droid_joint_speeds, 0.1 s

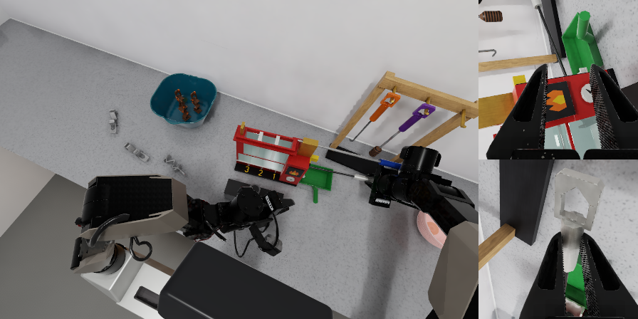R joints 6 127 -98 25 4 85, 504 -254 84, 44 17 -88, -87 -19 -47, 16. L joints -56 117 -46 -53 9 83, 311 -53 132, 61 -69 -39, -35 21 -91, 31. Camera 128 4 727, 38 18 -91, 42 -91 0

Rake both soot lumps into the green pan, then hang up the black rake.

[-0.19, 0.01, -0.03, 0.04, 0.10, -0.16, 1.00, 0.00, 0.00, 0.00, 0.00, 0.00, 0.00, 0.70]
